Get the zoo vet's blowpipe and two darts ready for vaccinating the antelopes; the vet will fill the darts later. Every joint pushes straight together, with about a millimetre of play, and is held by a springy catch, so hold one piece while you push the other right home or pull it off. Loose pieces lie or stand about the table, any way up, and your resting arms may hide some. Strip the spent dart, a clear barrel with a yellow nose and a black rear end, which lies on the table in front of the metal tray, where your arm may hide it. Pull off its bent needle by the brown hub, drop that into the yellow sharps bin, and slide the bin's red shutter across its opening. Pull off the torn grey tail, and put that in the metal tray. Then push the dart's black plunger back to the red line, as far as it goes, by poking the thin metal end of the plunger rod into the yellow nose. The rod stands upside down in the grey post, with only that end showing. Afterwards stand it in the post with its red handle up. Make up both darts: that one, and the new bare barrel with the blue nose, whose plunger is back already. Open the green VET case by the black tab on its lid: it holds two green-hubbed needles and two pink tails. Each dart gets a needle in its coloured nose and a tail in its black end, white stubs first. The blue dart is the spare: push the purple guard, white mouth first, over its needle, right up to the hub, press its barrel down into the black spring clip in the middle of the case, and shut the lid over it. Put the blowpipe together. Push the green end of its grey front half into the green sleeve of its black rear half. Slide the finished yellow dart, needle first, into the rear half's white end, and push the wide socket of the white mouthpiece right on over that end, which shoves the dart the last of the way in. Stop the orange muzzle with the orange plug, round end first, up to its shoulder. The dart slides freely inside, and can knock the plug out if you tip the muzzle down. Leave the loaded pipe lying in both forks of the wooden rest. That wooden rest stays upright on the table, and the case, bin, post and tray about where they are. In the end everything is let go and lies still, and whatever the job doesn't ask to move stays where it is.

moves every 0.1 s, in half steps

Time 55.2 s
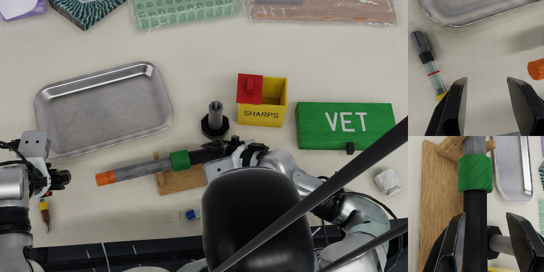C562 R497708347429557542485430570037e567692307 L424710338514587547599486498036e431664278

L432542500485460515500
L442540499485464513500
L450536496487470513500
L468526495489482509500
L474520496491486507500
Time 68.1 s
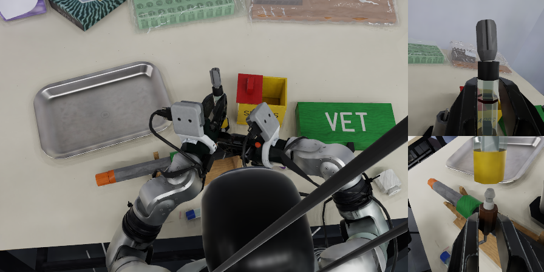C562 R505696349415536539551533579013e569694303 L505672361538496592586466463018e462701296

R501512490
R501508494
R500504496
R502504496
R502504496
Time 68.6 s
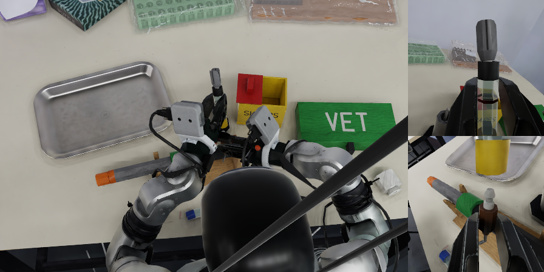C562 R505697348415536539551533580013e569695301 L505672361538497592587467463018e462701296

R500502496
hold
hold
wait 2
R519506510500508498490
R536510521500516498490
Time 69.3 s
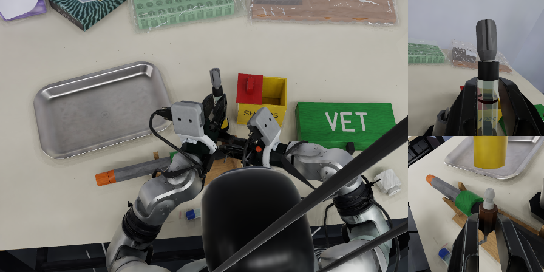C562 R505698348416537539551533579013e569695301 L505672361538497592587467463018e462701296

R555498541504522496490
R561484556508524497490
R557480555508520497490
R549472558510518497490
R547464564512518497490
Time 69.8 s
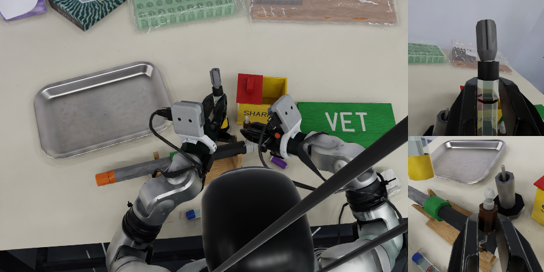C562 R517696358424538553564527572013e573692301 L505672361538497592587467463018e462701296

R543466562512518497490
R542468566514520497490
R542466570518520498490
R538466568518520498490
R540472570518520496490
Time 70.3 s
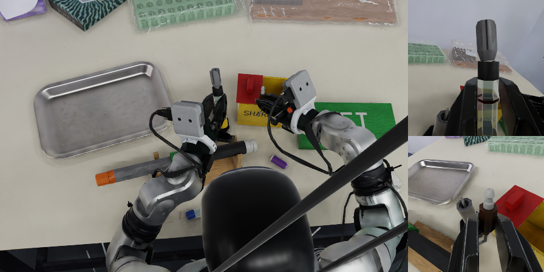C562 R525690372433533567574518565013e573688305 L505672361538497592587467463018e462701296

R540478572520522496490
R538482566518520498490
R535492557518518498490
R528498549518514498490
R524502542518512498490
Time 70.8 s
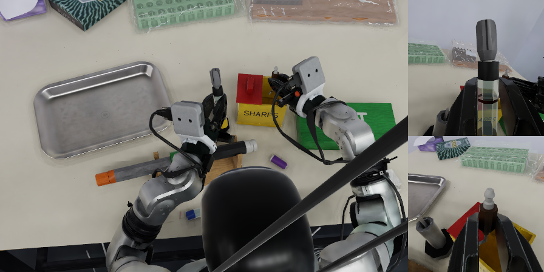C562 R533690384444526578582509556013e572687307 L505672361538497592587467463018e462701296

R521500536516510497490
R518496530512508497490
R510494521510504499490
R505496512506502499490
R499502506
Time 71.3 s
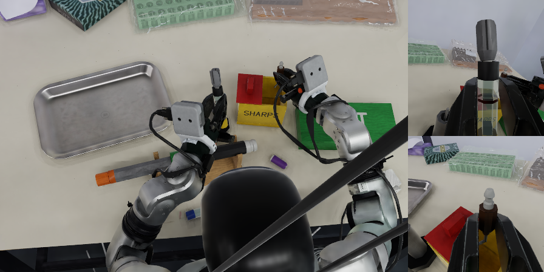C562 R536692388448523582585505553013e571688308 L505672361538497592587467463018e462701296

R498506504
R498508504
R500512504
R500506502
hold
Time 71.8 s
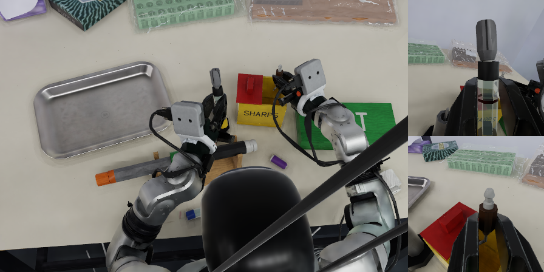C562 R536695388448523582585505553013e570689307 L505672361538497592587467463018e462701296

R498494502
R498492502
R498492502
R498494502
R498494502
R498494502
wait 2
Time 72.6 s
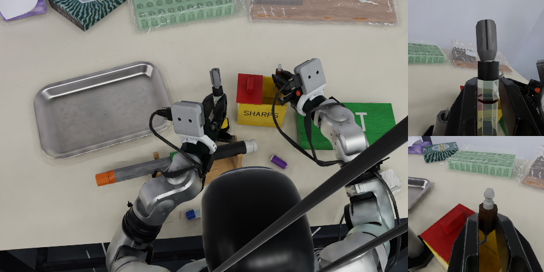C562 R536694389448522582585504553013e570689307 L505672361538497592587467463018e462701296

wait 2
R500516500
R500528500500498500490
R500530500
R502532498
R502530498498498500490
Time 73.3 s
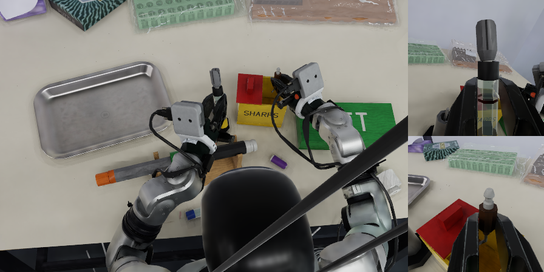C562 R535698389447521582584504554013e569690307 L505672361538497592587467463018e462701296

R502528498
R502524498
R502522496498498500490
R502524496
R500524498
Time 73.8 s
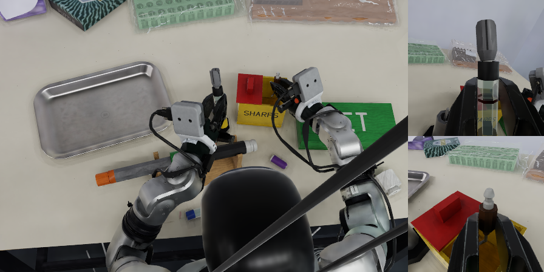C562 R536701389446521581584505555013e568691307 L505672361538497592587467463018e462701296

R500522498
R500516498500498500514
R500510496500498500514
R500508496498498500511
R500508496
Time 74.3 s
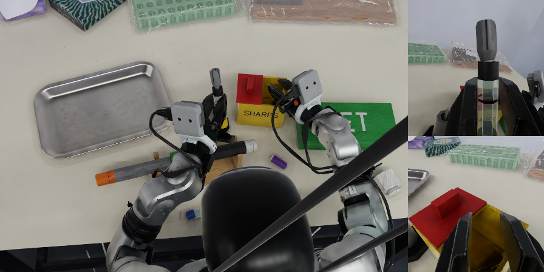C562 R535703389445521581583505556025e568692307 L505672361538497592587467463018e462701296

R500508496
R502506498
R502506498
R502504498
hold
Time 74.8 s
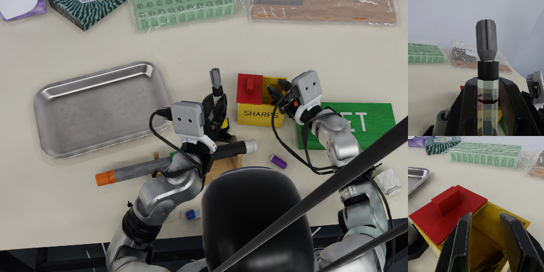C562 R536704389445522580583505556025e568692306 L505672361538497592587467463018e462701296

hold
hold
hold
R502488496
R507476491
R509464487
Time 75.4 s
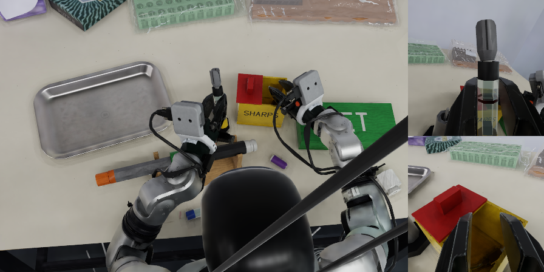C562 R536702387445523580583504556025e569691306 L505672361538497592587467463018e462701296

R509460487
R501466486498512500500
R495476486494522499500
R479486482492530497500
R470494479490534497500
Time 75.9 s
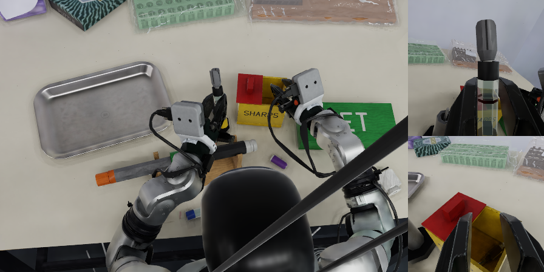C562 R536697385454525585588504546025e571692304 L505672361538497592587467463018e462701296

R460504476488538497500
R462512479488538495500
R473512486492526495500
R474510494494522495500
R476512498494520495500
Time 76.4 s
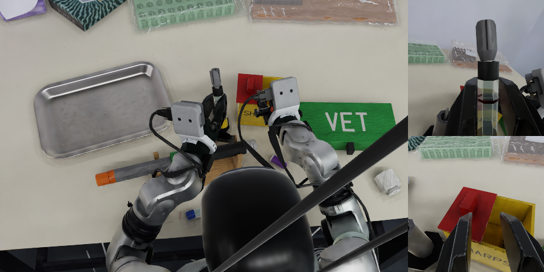C562 R528699381477533592597504523025e560697304 L505672361538497592587467463018e462701296

R472512498494520495500
R484512499497518494500
R486512501494516495500
R488512505494516495500
R485510507494516495500
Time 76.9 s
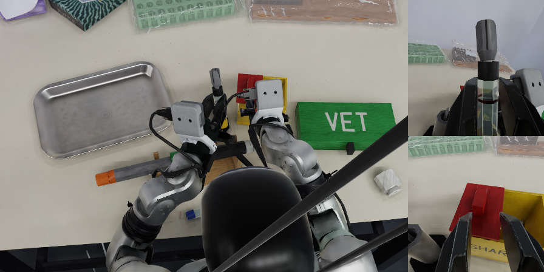C562 R525701381490537592600503509025e552699306 L505672361538497592587467463018e462701296

R485512507496516496500
R485510507496514496500
R490506505498508498500
R492502501
R494498499
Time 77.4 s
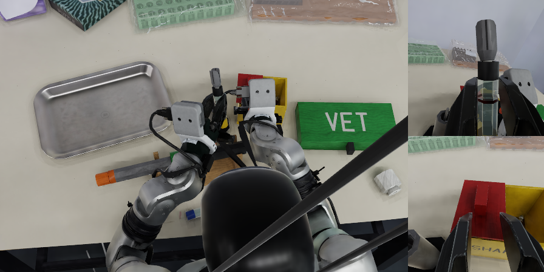C562 R524703382498540592600501502025e548698307 L505672361538497592587467463018e462701296

R492498499
R492498499
R492498499
R492498499
R494498499
R496498500
hold
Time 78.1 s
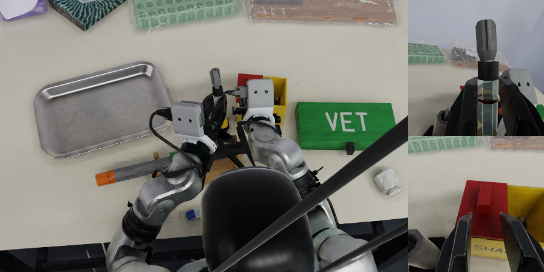C562 R523703382498539592600501502025e547698307 L505672361538497592587467463018e462701296

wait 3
R499506514
R499512530
R501516538
R505518539500502498500
R520512524
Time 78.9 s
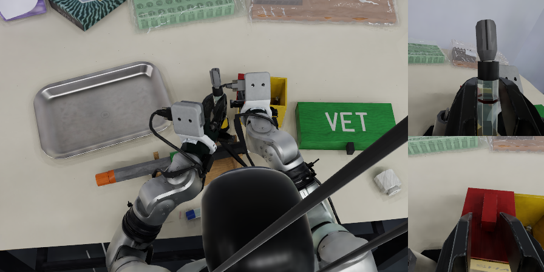C562 R523705388498539592600501502025e547696309 L505672361538497592587467463018e462701296

R535506509
R542500500
R543500496
R543500496
R541500495
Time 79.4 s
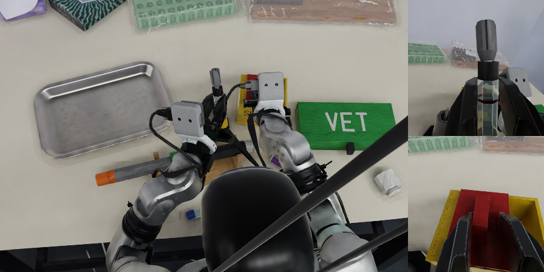C562 R530705388498539592600499502025e551696308 L505672361538497592587467463018e462701296

R539500495
R537500495
R534500497
R534500497
R532500497
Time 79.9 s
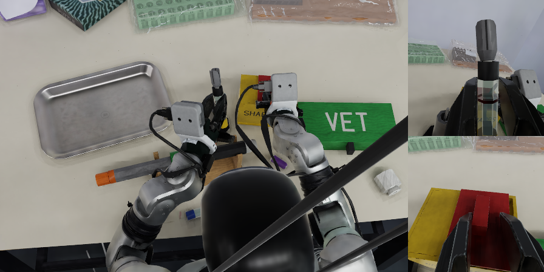C562 R536705388498539592600500502025e555697307 L505672361538497592587467463018e462701296

R534500497
R524500498
R516500497
R513490493
R509480487
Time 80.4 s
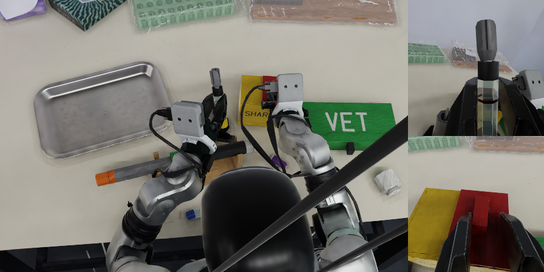C562 R538705387498539592600500503026e557697306 L505672361538497592587467463018e462701296

R508472483
R506470480
R505480486
R505490492
hold
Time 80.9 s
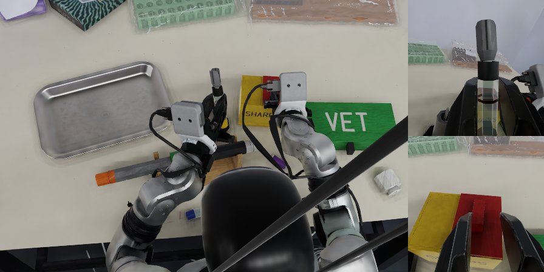C562 R539700384499539592600499501026e557697306 L505672361538497592587467463018e462701296

hold
hold
hold
R498494482503494506500 L509514515496502498490
R491488463505490510500 L518528528492506495490
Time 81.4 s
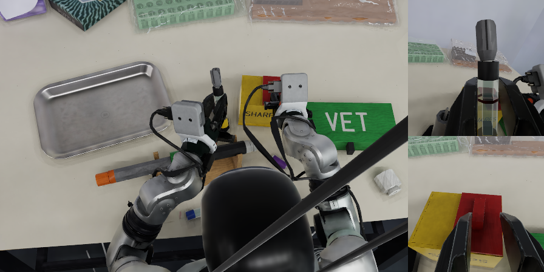C562 R539700382497538592600502503026e558698305 L506673362539498592586466462018e463701296

R489484439509484515500 L531538533489510493490
R488478427510482519500 L540538528487512491490
R488478429510482519500 L542532520487512491490
R488478427512482519505 L544526506487512491490
R489484423510482521505 L545520494487514491490
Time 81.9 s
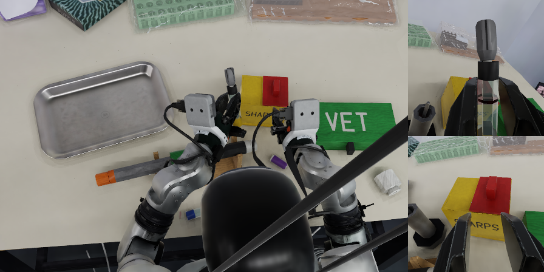C562 R537697367481531593598514515028e562703292 L513680367546504589581456460018e467702297

R489486423510482521500 L545516486487514491490
R486486425512482521500 L539524485485516491490
R485494420514480523500 L533534485483518490490
R488496433512484519500 L525534488485518491490
R487498445514484519500 L521542486483518490490
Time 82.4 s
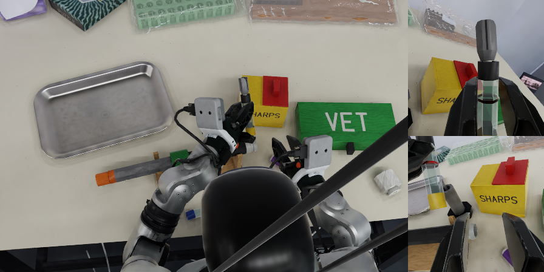C562 R535697352467522592592528527030e565705273 L519685365554509583574447458018e469702297

R482504450514482519500 L519546484481518488490
R486512457510484519500 L515544485483516490490
R484510473509486515500 L518532481487514491490
R485512487507490513500e504490476 L520522480491510493490
R489516491505492508500e505492484 L520516478491510493490
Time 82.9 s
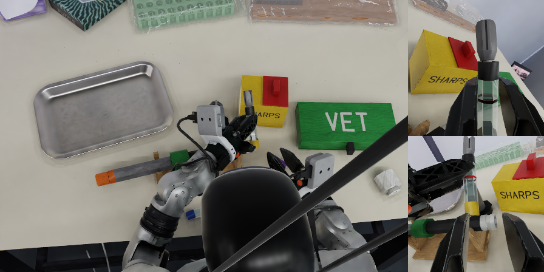C562 R531698344454508588584537540030e565703262 L523693362562514577566438458018e469704294

R491518491501494506500 L522512478493510493490
R493516491499496506500 L520510478494508495490
R495516492499496506500 L520510480494508495490
R495518492499496506500 L520506480494508495490
R495518492500496504500 L520508482494508495490
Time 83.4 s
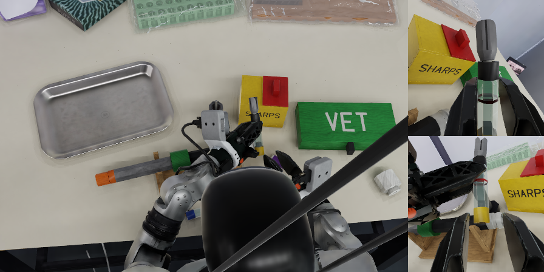C562 R530699344450503587580540545030e565703260 L525695359565515574563435458018e470705293

R495516494 L516508483494508495490
R499512494 L513504487496506498490
R501510494 L511502489
R501510494 L509502491
R501510494 L507502491
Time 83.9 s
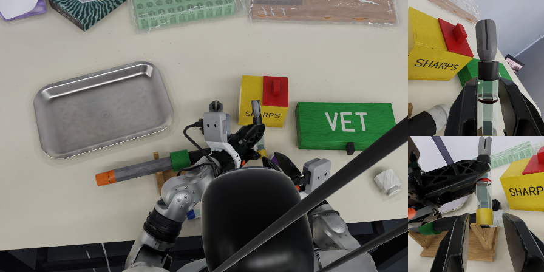C562 R529700343449503586579540545030e565703260 L526695358567516573562434458018e470705292

R500508496 L507500493
R500504498 L507500493
R500502498 L504500496
hold
hold
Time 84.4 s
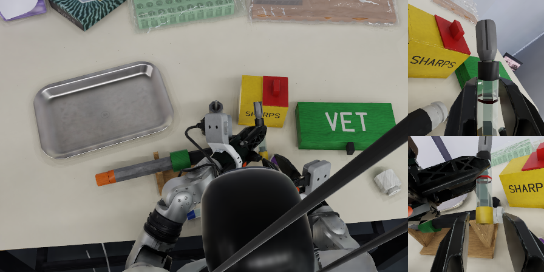C562 R529701343450504586580541545030e565702259 L527696357568516572561433457018e470705292

hold
hold
R495500508
R491500513
R488502519500500502500
R488504519
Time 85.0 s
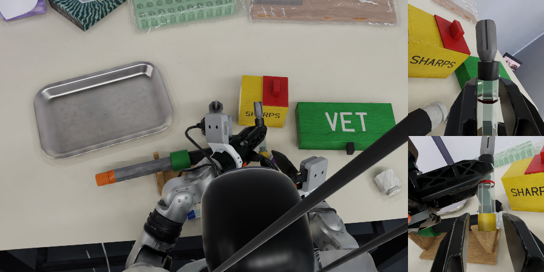C562 R528701345449502586579541545030e564704262 L527695357568516572561433457018e470705292

R493504513
R495504512
R493504513
R493504511
R493504511
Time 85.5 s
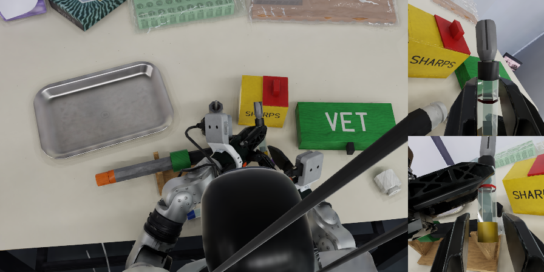C562 R526701348449502586579541545030e563705265 L527695357568516572561433457018e470705292

R495504512
R493502511
R495502510
R495502506500500502470
R498502504500500502470
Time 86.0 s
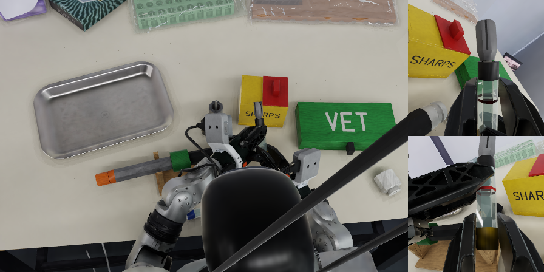C562 R525701349449503586579542545018e562705267 L527696357568516572561433457018e470705292

R498500502500500500483
R500498502500500500483
R500498502500500500483
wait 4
L500500498500500500514
L500500498500500500512
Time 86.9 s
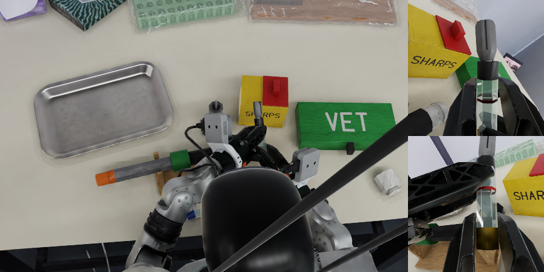C562 R525702350449503586579542545018e562705267 L527695357568516572561433457023e470705292

L500500498500500500510
L498504500
L498504500
hold
L499494514
L498486526498498500500
L497482536496498498500
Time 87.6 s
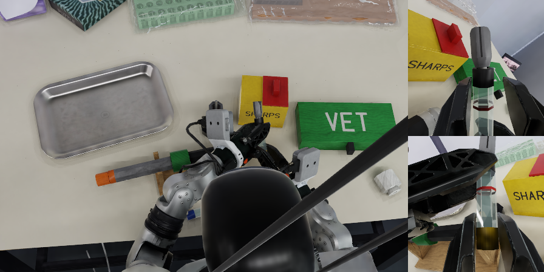C562 R525701350449503586579542545018e562705267 L528694358568515571561433457029e471705294

L495482538496496496500
L495484534
L495482532
L496482528498498496500
L496484526
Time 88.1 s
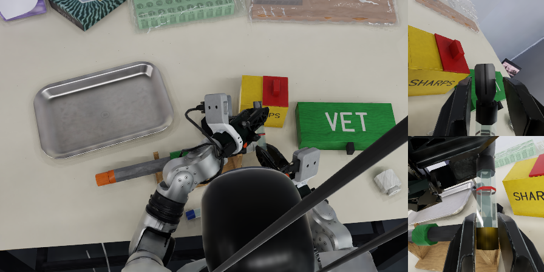C562 R525701350449503586579542545018e562705267 L527691365567516572560431459029e472701299

L497490516
L497492510
L497494506500500498472
L498494504500500498472
L498492504500500498484
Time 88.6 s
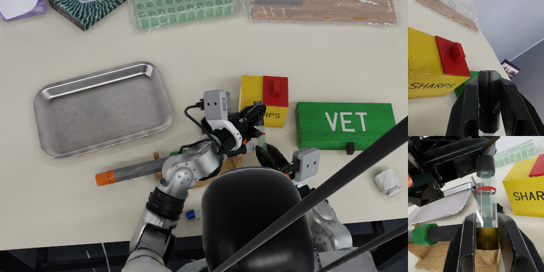C562 R525701350449503586579542545018e562705267 L527690366567516572559430460016e472700300

L498492504502500498485
L498494504502500500485
L496490504510494497490
L494486503520490496490
L493484509518490496490
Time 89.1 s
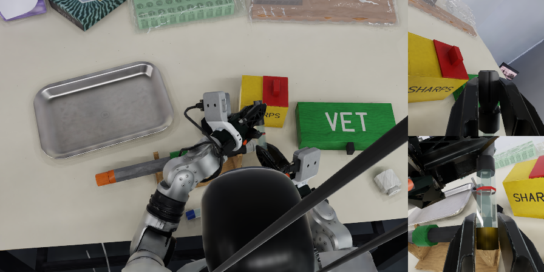C562 R525701350450502586579542545018e562705267 L527689366567511574559431457017e473701300

L493482513512492499490
R498504500 L492480521506494499490
R496506498 L490478525504494498490
R498504500 L494480526
L496484526
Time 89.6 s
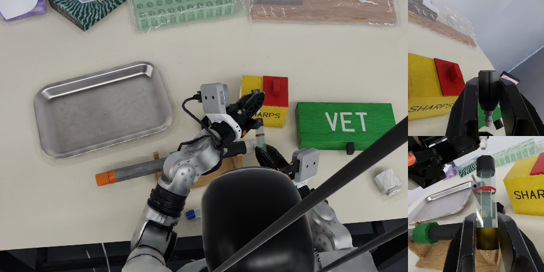C562 R525702350449503586579542545018e562705267 L526685370564507576560433456017e473700301

L496492518
L499498508
R502496502 L500502500
hold
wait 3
L480506504495494506490
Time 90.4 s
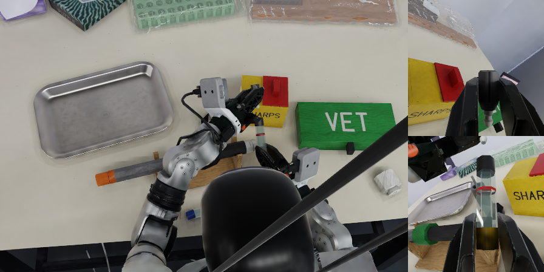C562 R525702350449503586579542545018e562705267 L525684373564508576560432457017e473698303

L459512509493488509490
L437516513489482515490
L422520515484478517490
L429520512485482515490
L429518512487482515490
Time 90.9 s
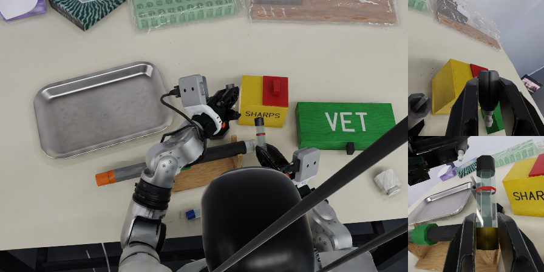C562 R525702350449503586579542545018e562705267 L512688375553521582571436471017e468697303

L425518514487480515490
L429516514487480515490
L429514514487482515490
L422516515484480517490
L422520515484480517490
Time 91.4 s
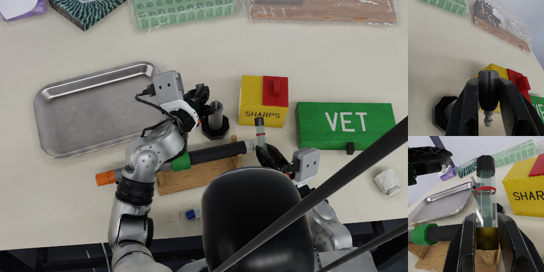C562 R525702350449503586579542545018e562705267 L496691378537535586582444487017e463695304

L422522515485480515490
L418526515484478517490
L422524515487480515490
L425526514487480515490
L420530515486478517490
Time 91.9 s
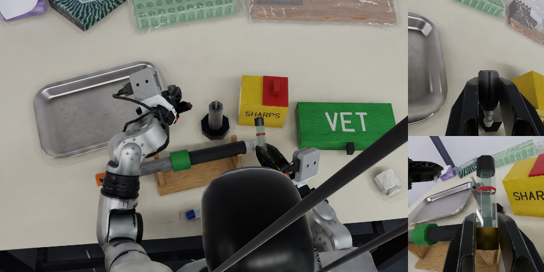C562 R525702350449503586579542545018e562705267 L483696380523546586587451502017e459692304

L422528515486478517490
L420534515486476519490
L418538515484476519490
L423538513486478519490
L425540514486478519490
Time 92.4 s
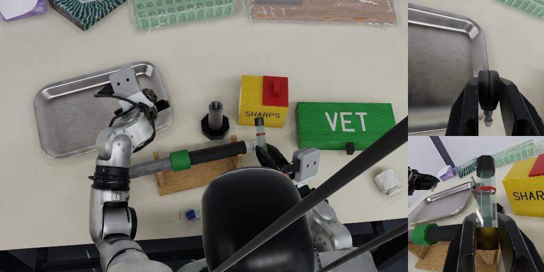C562 R525702350449503586579542545018e562705267 L467704383503558582591464522017e456688306

L425546514486476521490
L429542512488478519490
L429548510488478521490
L431550510488478519490
L433548510488478519490
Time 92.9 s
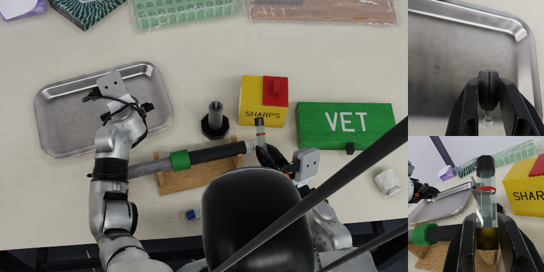C562 R525702350449503586579542545018e562705267 L454714385485565575590478538017e457686308

L455532506491486513490
L474532502495492510490
L486532501499496506490
L490530503501498506490
L488528501501498506490
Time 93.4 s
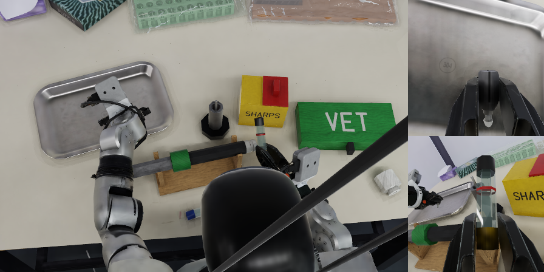C562 R525702350449503586579542545018e562705267 L451721386480566572589482542017e459686309

L488524501
L488520499
L488518499
L490516499
L490518499
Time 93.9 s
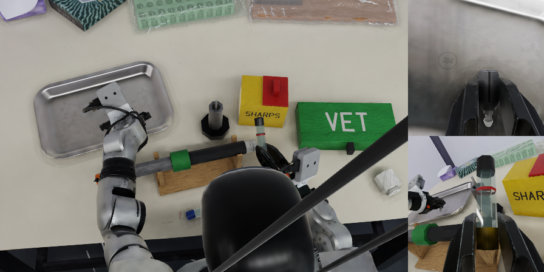C562 R525702350449503586579542545018e562705267 L451725386479566572589482542017e460687309

L490514501
L490510499
L490502501
L492494503502500504514
L492496501500500504512
